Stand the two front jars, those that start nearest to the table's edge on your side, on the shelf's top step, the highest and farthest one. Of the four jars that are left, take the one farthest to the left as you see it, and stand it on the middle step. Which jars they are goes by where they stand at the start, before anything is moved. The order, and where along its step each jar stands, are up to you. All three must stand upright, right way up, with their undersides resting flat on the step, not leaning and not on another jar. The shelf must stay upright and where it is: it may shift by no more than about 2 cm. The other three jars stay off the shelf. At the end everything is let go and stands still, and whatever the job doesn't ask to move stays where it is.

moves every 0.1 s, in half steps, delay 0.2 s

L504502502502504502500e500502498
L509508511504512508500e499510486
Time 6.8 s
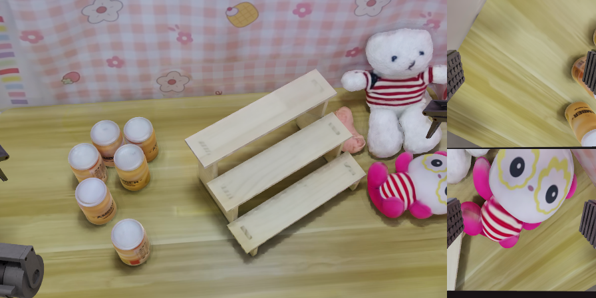C560 R600697363500600498576498435082e594668318 L393693339500600506573496568082e407673301

L525512519507522512500e501514478
L547518521511534517500e502522466
L571524518513544517500e504526458
L594532511513552515500e507528452
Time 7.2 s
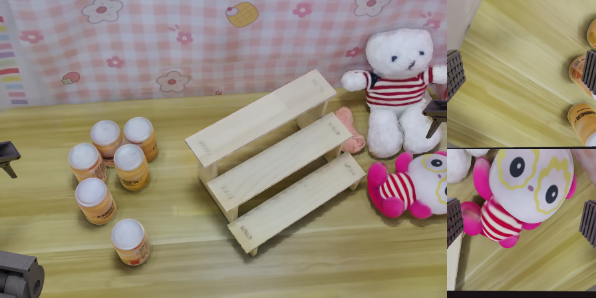C560 R600697363500600498576498435082e594668318 L399694343494599512584498555082e407675297

L616538497511556513500e507528448
L632544477508558508500e509526448
L637546460506556504500e509524448
L635546446504552500500e511522451
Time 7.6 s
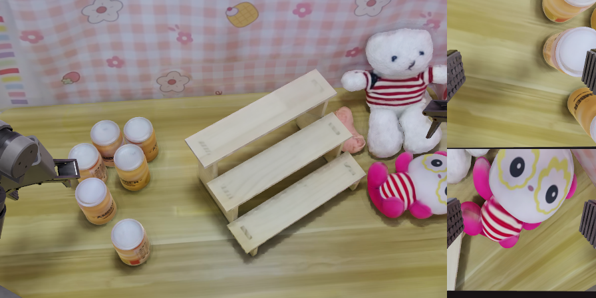C560 R600697363500600498576498435082e594668318 L424701344494597524599502517082e409680288

L618542439500544498500e511518457
L587532443498534498500e508512468
L550520463500520500500e503508480
L517510487500506500500e501504490
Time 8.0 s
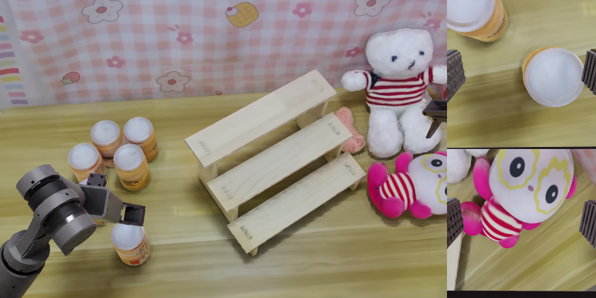C560 R600697363500600498576498435082e594668318 L450709331505597526598500481082e411684280

L502506496
L498504498
L500504500
L500504500
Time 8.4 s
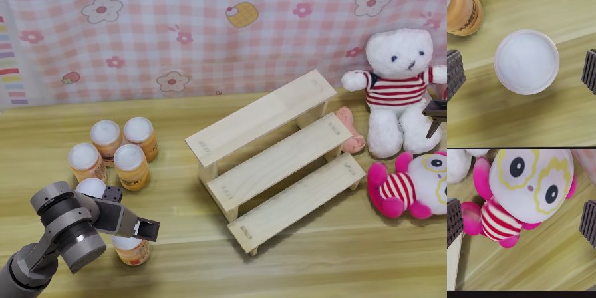C560 R600697363500600498576498435082e594668318 L452709330506597526598500480082e411684279

L498504500
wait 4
L500512500
L500520498
L500522496e463498508
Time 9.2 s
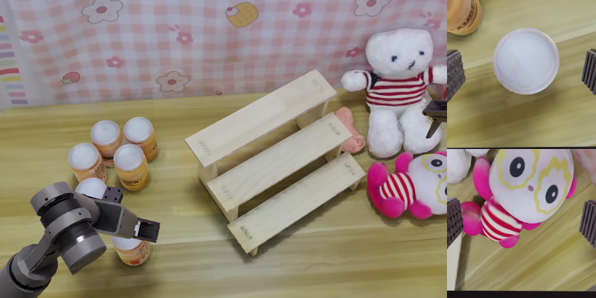C560 R600697363500600498576498435082e594668318 L452711330506597525598499480082e410684278

L500520498e457494516
L494518502
L496516500
L500514498
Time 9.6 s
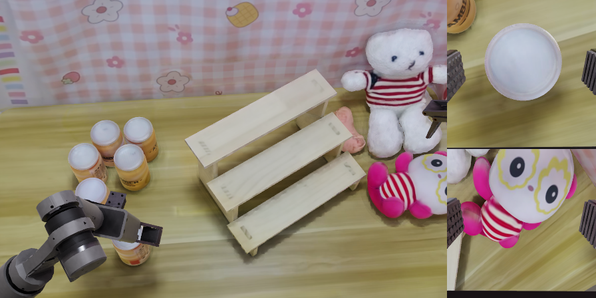C560 R600697363500600498576498435082e594668318 L453715330506597525598499480082e404684278

L500514498500502502500e471492514
L500512500e467490520
L496510504
L498508502
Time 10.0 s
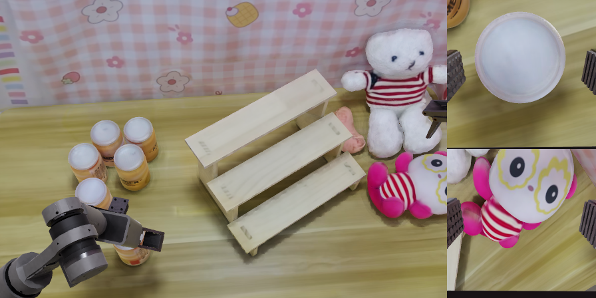C560 R600697363500600498576498435082e594668318 L452718330505597525598500479082e401684278

L500508498
L500508498e479494511
L498508500e477492515
L496508502
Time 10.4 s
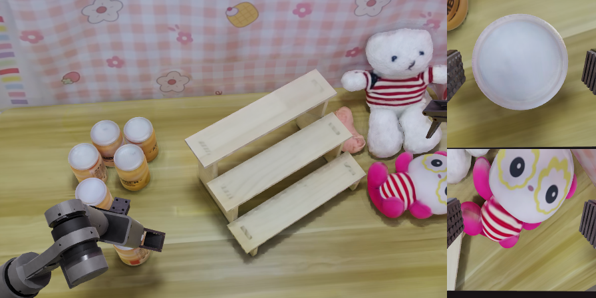C560 R600697363500600498576498435082e594668318 L453720329505597525598500479082e399684279

L500506500
L500504500
L500504500e487494509
L498506500e483494511
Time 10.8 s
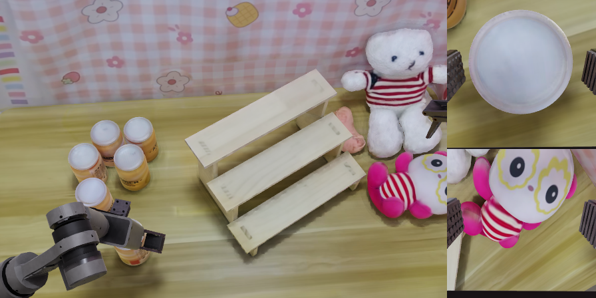C560 R600697363500600498576498435082e594668318 L453721330506597525598500479082e396683281

L496506500
L500504500
L500504500
L500504500
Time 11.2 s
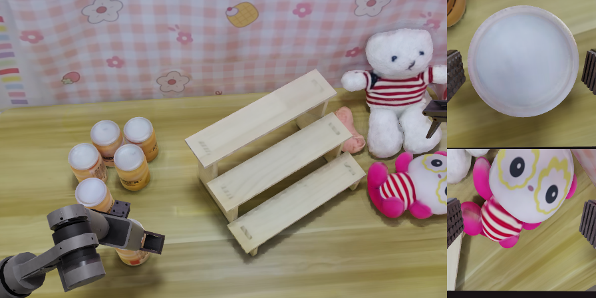C560 R600697363500600498576498435082e594668318 L453722329505597525598500479082e394682281

L500506500
L500506500e490494507
L500504500e487494509
L498504500
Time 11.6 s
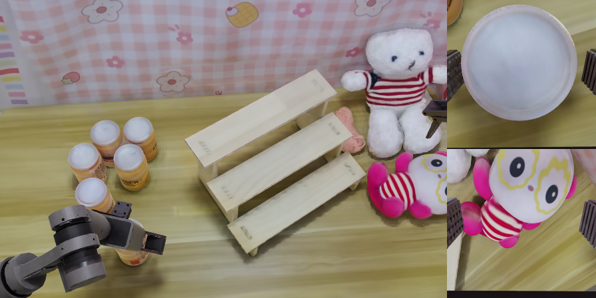C560 R600697363500600498576498435082e594668318 L453723329505597525598500479082e394682281

hold
hold
hold
hold
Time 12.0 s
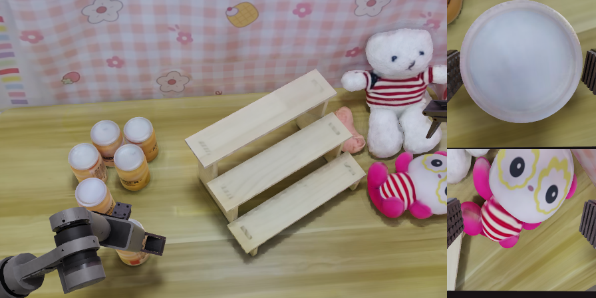C560 R600697363500600498576498435082e594668318 L453724329505597525598500479082e392682282

L498500500500500500491
L498500500500500500491
L500500502500500500483
L500500500500500500483
L500500500500500500483
L500500500500500500488
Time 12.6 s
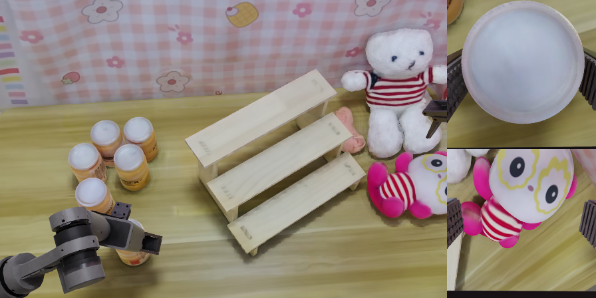C560 R600697363500600498576498435082e594668318 L453724329505597525598500479063e392682282

L500500500500500500491
L504496506500500500491e503496510
L513478525e512484535
L523454545e524468567
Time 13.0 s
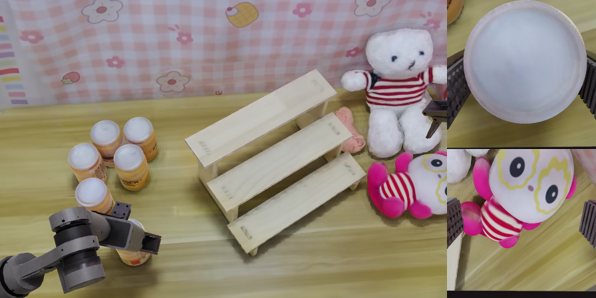C560 R600697363500600498576498435082e594668318 L453723330505597525598500479063e394679287

L537430562e535450592
L544408569e544432607
L550388571502498498490e550414613
L552374565e554400607
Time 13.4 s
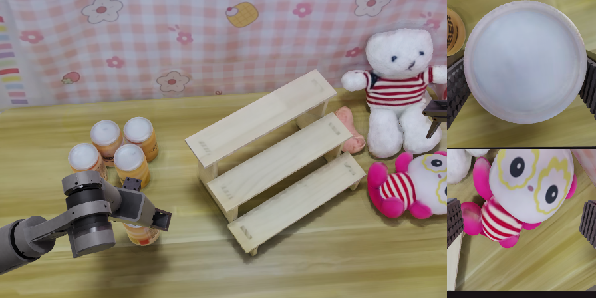C560 R600697363500600498576498435082e594668318 L461707342505597524598500479063e401668303

L551368553e555392597
L548370539e551390581
L543382526504502500490e546400563
L531408516e536422542
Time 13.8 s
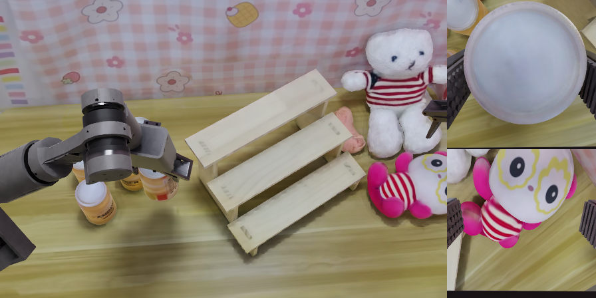C560 R600697363500600498576498435082e594668318 L470684351505597524598500480063e409651319

L518444509e521454523
L506480504e508482508
L502496502
hold
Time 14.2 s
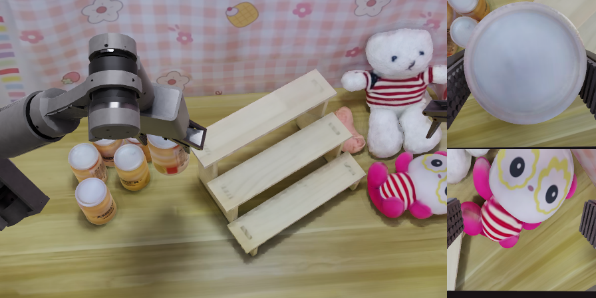C560 R600697363500600498576498435082e594668318 L474671353505596526598500479063e415639326

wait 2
L508500502498502500490e504496500
L525502509498506500490e514490503
L547506519496508500490e528482504
L565508526494510500490e542474504
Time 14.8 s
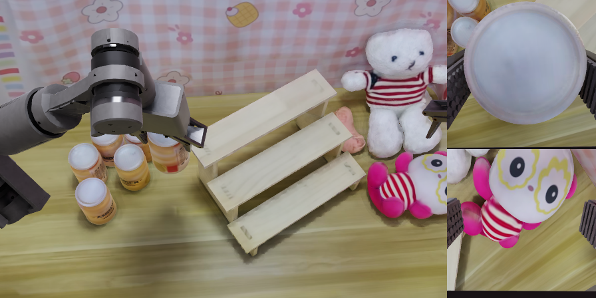C560 R600697363500600498576498435082e594668318 L477672355506597524597500478063e418636327

L576508534496510500490e550466505
L582510543498510500490e556462503
L581510549500510500490e560460499
L575508552500510500490e560458497
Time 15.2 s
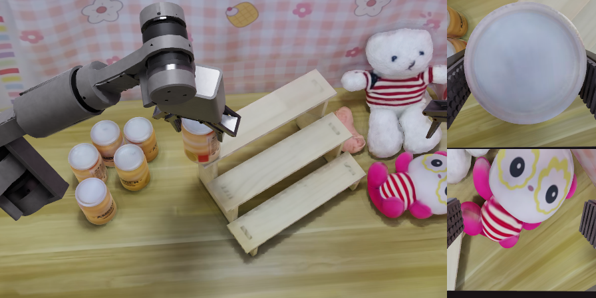C560 R600697363500600498576498435082e594668318 L492674362508598521596498471063e426631328

L565506554502508500490e556458495
L553504551506506500490e550462493
L542500544506506502490e543468492
L528500536504504502490e535476492
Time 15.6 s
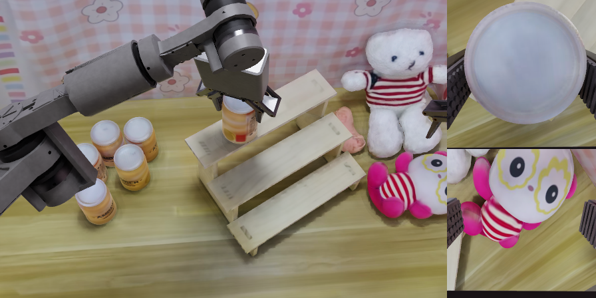C560 R600697363500600498576498435082e594668318 L507676374510597522593499464063e438623327

L515498523e518488495
L504500508e504496498
hold
hold
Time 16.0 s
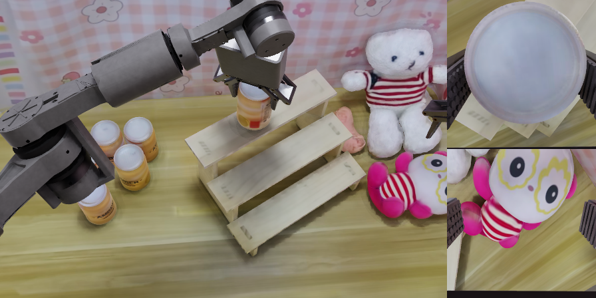C560 R600697363500600498576498435082e594668318 L510676378509597523593500463063e442619326

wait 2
L500504500
L502508500
L500508502
L498508502e486492507
L500508500e483488509
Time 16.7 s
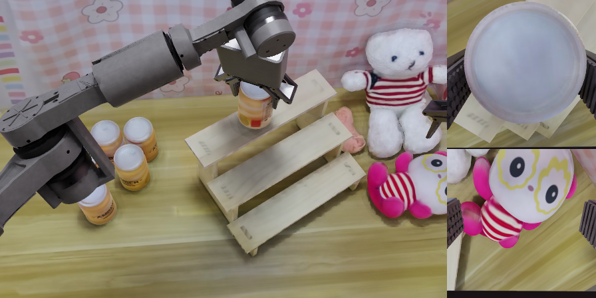C560 R600697363500600498576498435082e594668318 L511677378510597523592499462063e442619326

L498508502
L498504502
L500504500
L500506500e488490507
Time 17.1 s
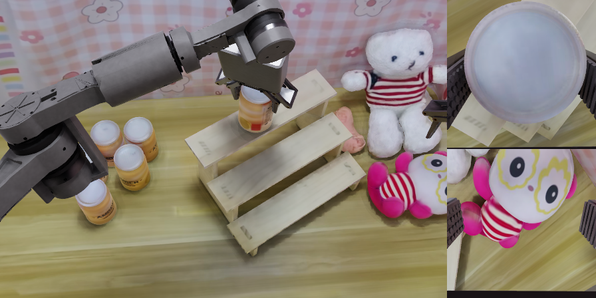C560 R600697363500600498576498435082e594668318 L511678378510597523592500461063e441618326

L500506502502500500490e485488509
L496504504
L498504502
L498506502
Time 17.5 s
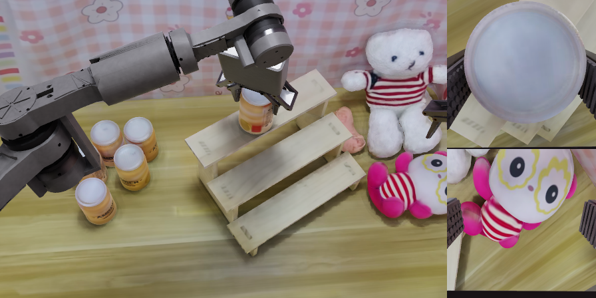C560 R600697363500600498576498435082e594668318 L511680378510597524592500461063e440617327

L500506500
L500504500e490486507
L500504500e488482507
L496502506
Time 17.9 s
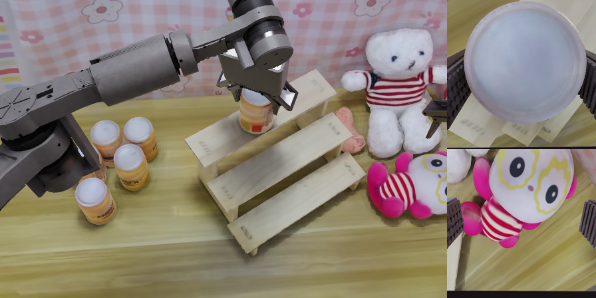C560 R600697363500600498576498435082e594668318 L512681377510597523592500461063e440616327

L498504502
hold
hold
hold
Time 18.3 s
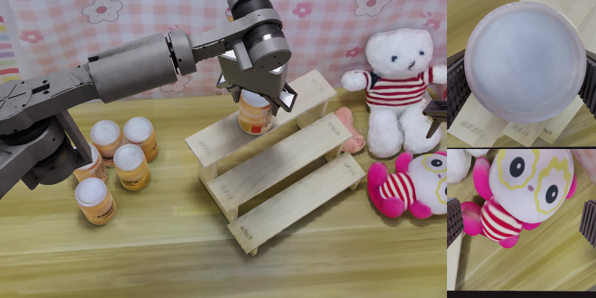C560 R600697363500600498576498435082e594668318 L511681378510597524592500461063e439615328

hold
L500500500500500498519
L500498500500500498519
L500498500500500500516
L500500500500500500506
hold
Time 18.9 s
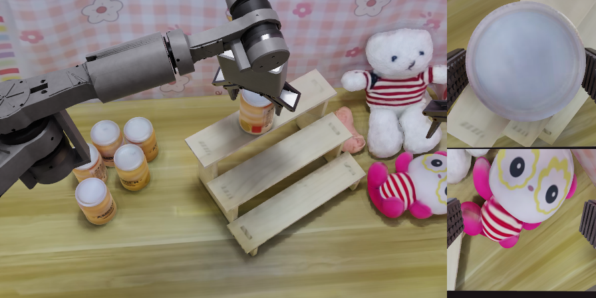C560 R600697363500600498576498435082e594668318 L511681378510596524592500461080e438615328

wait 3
L499490490e500502500
L492466471498504502500e494508502
L478440459e490514501
L470424460e486520503
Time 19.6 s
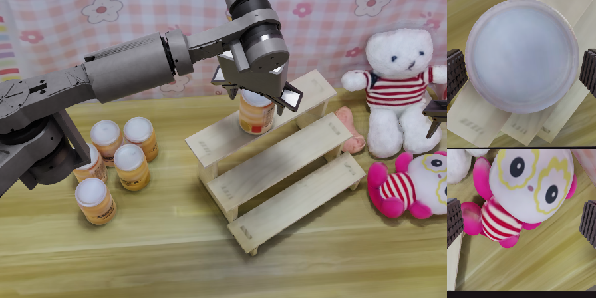C560 R600697363500600498576498435082e594668318 L509675374510597524592501460080e437616328

L466428472500498496500e486518501
L475450485e490512501
L492480496e496506500
hold
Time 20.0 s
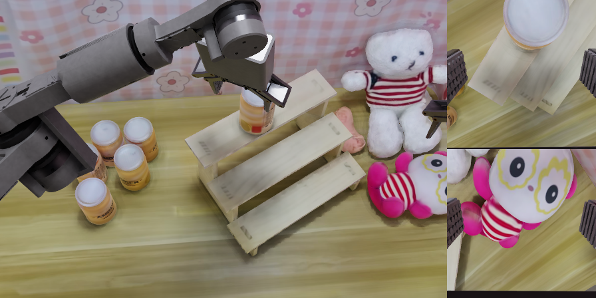C560 R600697363500600498576498435082e594668318 L503663369510597524592500460080e435618329

hold
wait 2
L496506500e496510498
L486522497e490534495
L474544497502502498500e481562489
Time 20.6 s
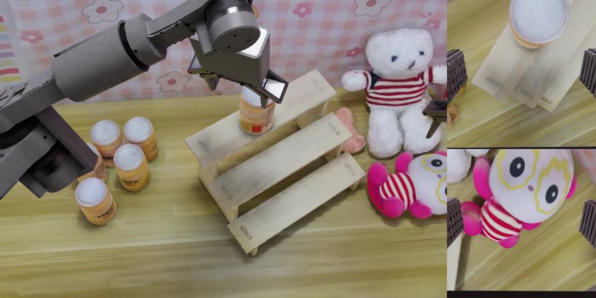C560 R600697363500600498576498435082e594668318 L503663370511596524592499461080e434622328

L460562494502504498500e471590478
L442574491500502498500e468608466
L427582488500496496500e461620452
L409588485500490494500e456628437
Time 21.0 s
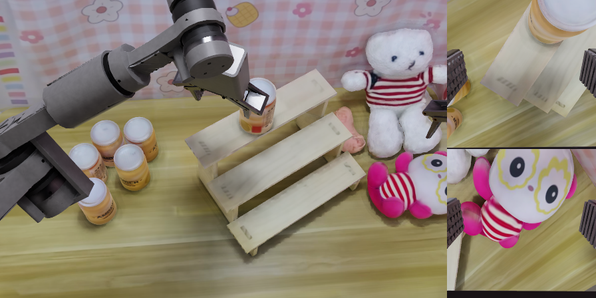C560 R600697363500600498576498435082e594668318 L494674370512596527592500460080e429637323

L391588478498486494500e454626421
L372588469496478496500e457618409
L360586458496472498500e460606402
L353582447496470502500e462592398
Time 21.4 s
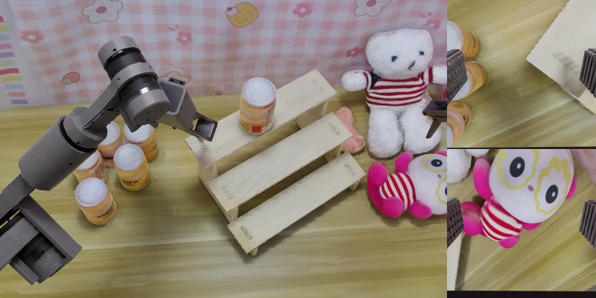C560 R600697363500600498576498435082e594668318 L470691366512595529595497470080e420662309

L359574442494470504500e467574404
L377560441494474504500e475556416
L407544449494480504500e482538435
L446526467496486502500e490520461
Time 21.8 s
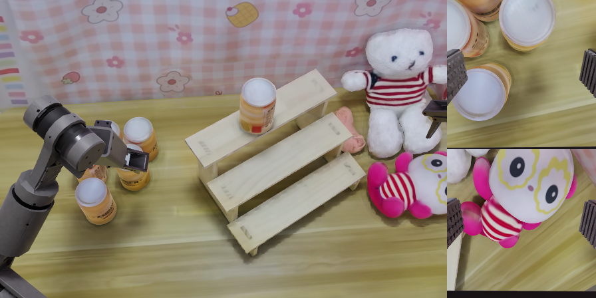C560 R600697363500600498576498435082e594668318 L440706356503596528600499491080e414678291

L481510487e497508484
hold
hold
hold
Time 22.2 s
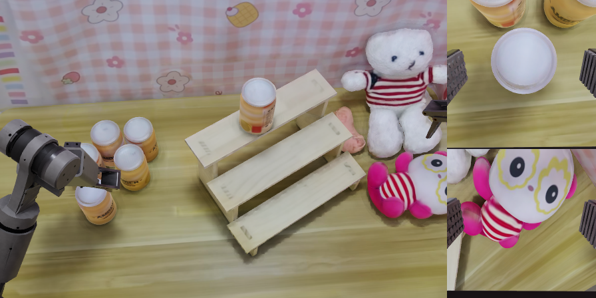C560 R600697363500600498576498435082e594668318 L433709351501597526600500498080e412683283

hold
L500512500
L500522500
L500524496e462504496
L498520498e452500503
L496518500
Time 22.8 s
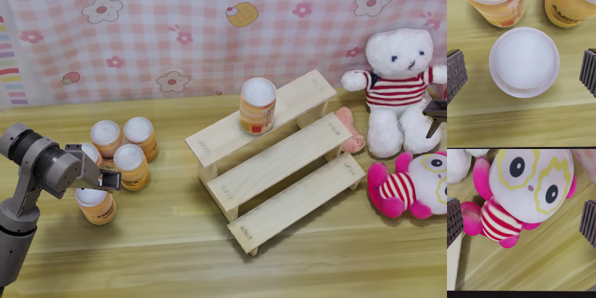C560 R600697363500600498576498435082e594668318 L434713351502597526600499497080e409683282

L498516498
L500514498e466498502
L500514500e457494508
L494512500
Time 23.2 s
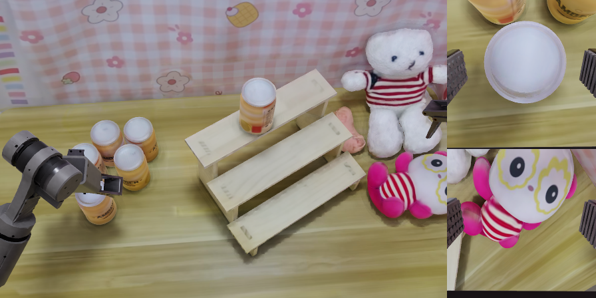C560 R600697363500600498576498435082e594668318 L434717351502597526600499497080e403683282

L496510498
L500508500
L500508500e469492508
L500508498e463490510
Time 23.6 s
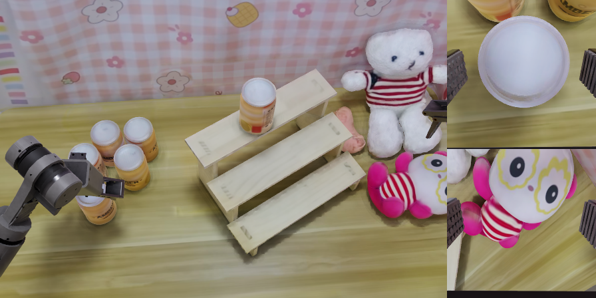C560 R600697363500600498576498435082e594668318 L433719351501597526600499497080e398683282

L494508500
L498508500
L500506500
L500506500e480492507
